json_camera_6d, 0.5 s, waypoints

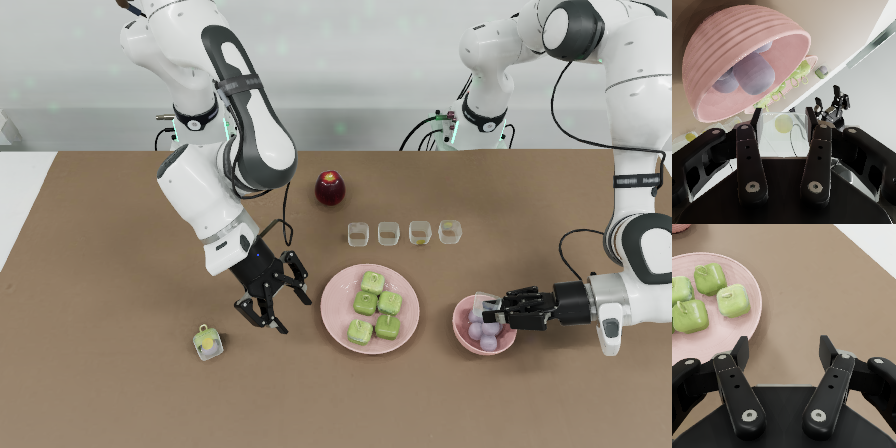R -74 166 840, 53 77 35, -57 63 -53, 68. L 281 161 857, -92 17 35, -31 23 -92, 44. Camera 880, 2 -59 -81
{"right": {"position": [-0.074, 0.166, 0.840], "rotation": [0.628, -0.086, -0.773, -0.568, 0.629, -0.531], "gripper": 0.068}, "left": {"position": [0.281, 0.161, 0.857], "rotation": [0.233, 0.959, 0.162, -0.308, 0.231, -0.923], "gripper": 0.044}}

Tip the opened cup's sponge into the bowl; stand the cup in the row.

{"right": {"position": [-0.124, 0.163, 0.841], "rotation": [0.580, 0.083, -0.810, -0.700, 0.558, -0.445], "gripper": 0.068}, "left": {"position": [0.297, 0.100, 0.899], "rotation": [0.322, 0.846, 0.425, -0.186, 0.497, -0.848], "gripper": 0.020}}
